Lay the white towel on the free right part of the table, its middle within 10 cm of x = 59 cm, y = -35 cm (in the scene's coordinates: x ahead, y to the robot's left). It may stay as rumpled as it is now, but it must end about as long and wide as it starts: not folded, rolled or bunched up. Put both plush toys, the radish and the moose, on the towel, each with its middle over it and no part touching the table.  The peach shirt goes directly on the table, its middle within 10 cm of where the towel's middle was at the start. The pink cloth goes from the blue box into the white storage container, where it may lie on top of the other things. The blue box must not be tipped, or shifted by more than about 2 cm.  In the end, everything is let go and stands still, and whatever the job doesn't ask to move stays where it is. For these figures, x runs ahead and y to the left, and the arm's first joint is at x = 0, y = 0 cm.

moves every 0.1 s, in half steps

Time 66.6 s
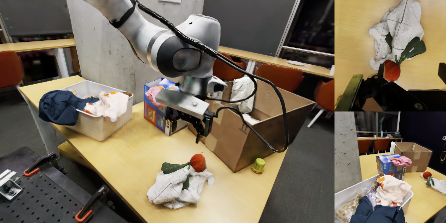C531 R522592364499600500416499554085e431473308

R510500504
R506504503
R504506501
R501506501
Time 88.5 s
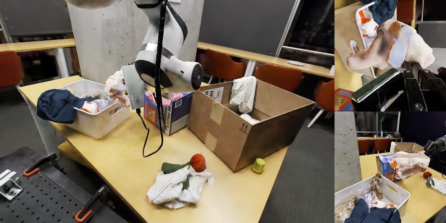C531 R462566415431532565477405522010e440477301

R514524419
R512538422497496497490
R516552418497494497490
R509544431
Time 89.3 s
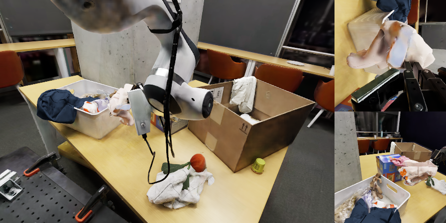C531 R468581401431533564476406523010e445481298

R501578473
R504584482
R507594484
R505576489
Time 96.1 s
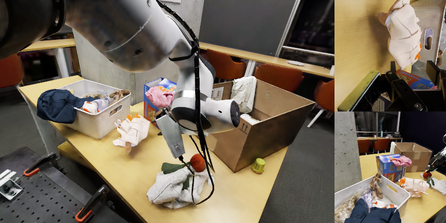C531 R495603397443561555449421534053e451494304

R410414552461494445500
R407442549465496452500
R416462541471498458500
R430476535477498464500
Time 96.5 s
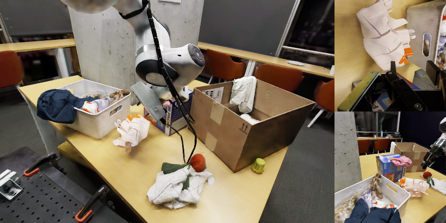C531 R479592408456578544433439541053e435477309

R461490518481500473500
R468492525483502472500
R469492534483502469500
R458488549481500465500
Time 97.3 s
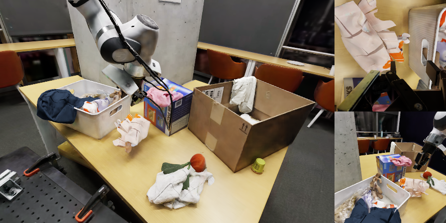C531 R463590419475591531420462546053e420470314

R468490553488502472500
R464490560490502473500
R466492564488502472500
R461492571488500469500
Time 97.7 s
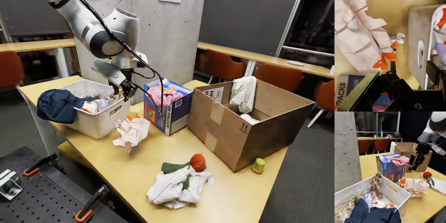C531 R454589425484596525416474547053e414470318

R471490567493500473500
R470492577493500473500
R476496577494500475500
R480500578494500475500
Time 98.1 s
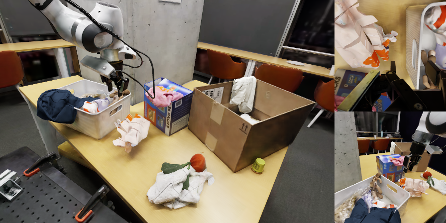C531 R447588432494598520413485547053e409470321

R481506577494500477500
R488508569495500482500
R494508564497500483500
R498506557496502485500
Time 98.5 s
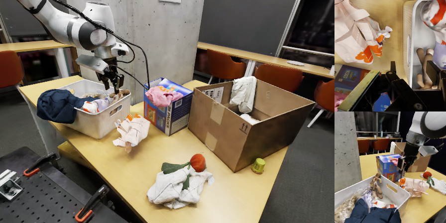C531 R442589437500598518412491547053e405472325

R501504551497502486500
R498502548496500487500
R498502548496500487500
R498502545496500487500
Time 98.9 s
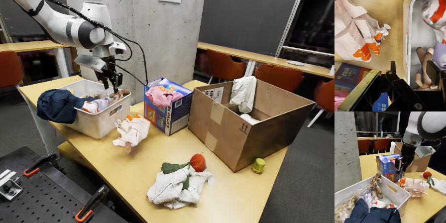C531 R441589440503599517412495547053e404473327

R496504547496500487500
R501504542497500489500
R503502540498500490500
R506502534500502492500
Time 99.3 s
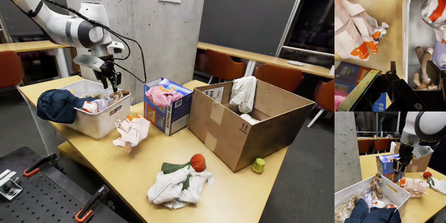C531 R439589442504599516412496546053e403475329

R509502531500502492500
R507500530500500492500
R505500530498500493500
R503496525
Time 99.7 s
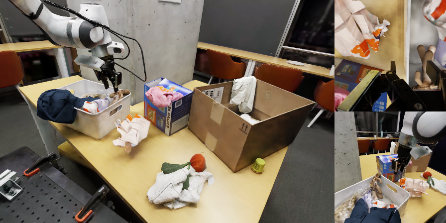C531 R440590444507599515412499547053e403476330

R502494518
R504494510
R504496501
R503498497
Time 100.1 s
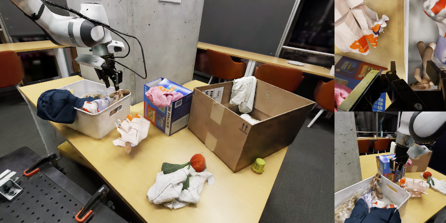C531 R441589446508599515412500547053e402478332

R500500494
R497500494
R497500494
R497500494
R497500494
R497500494
R497500494
R497500497
R497498497
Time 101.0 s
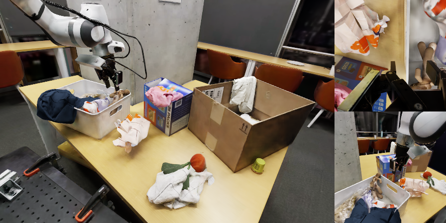C531 R441590446508599515412500547053e402477332

R497498497
R499496499
R499496499
R499496499
R499496499
R499496499
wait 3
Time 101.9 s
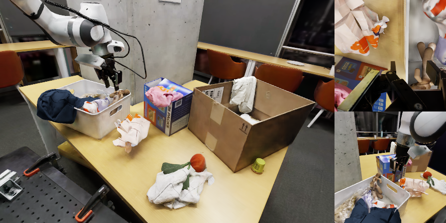C531 R440589445508599515412500547053e402477331

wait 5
R497520500500498500500
R494538500499494501500
R492566500497492503500
R493588504497492503500
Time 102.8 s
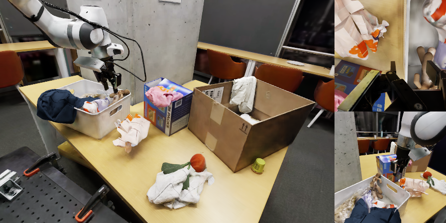C531 R439593444507599513411500545053e403478332

R497586509499494501500
R502586513
R503578514
R504568515
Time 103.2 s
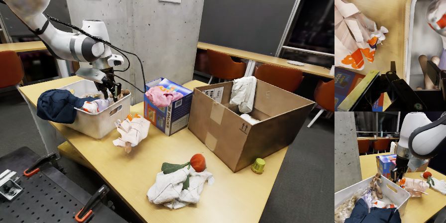C531 R438604443506599512410500544053e404482335

R504558515
R506546517
R506540517
R505534518
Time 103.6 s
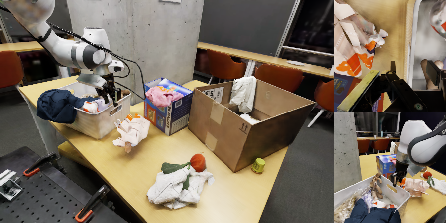C531 R438610443506599512410500544053e404485337

R506534520
R506532520
R506534520
R506534520
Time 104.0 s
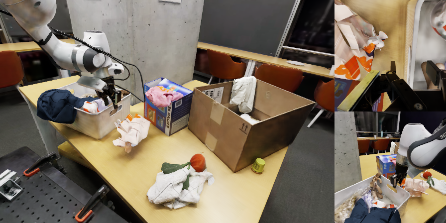C531 R438613442506599512410500543053e405486338

R507528521
R507522521
R507516521
R507514521
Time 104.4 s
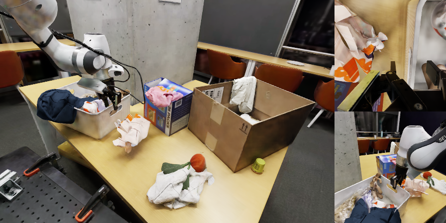C531 R438614442506599512410500543053e405487339

R507514521
R507514521
R507514518
R504512513
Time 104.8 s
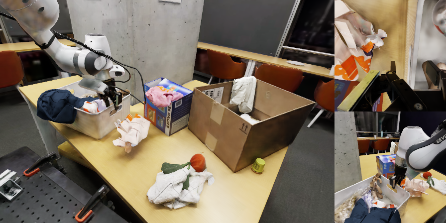C531 R439616444506599513410500543053e405489340

R503506508
hold
hold
R497496497
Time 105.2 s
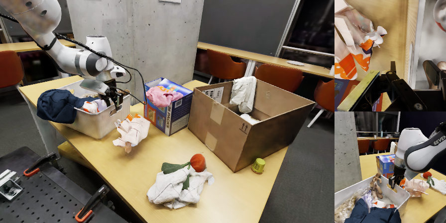C531 R439616445506599513410500543053e406490341

R496496496
R497498494
R497498494
R497498494
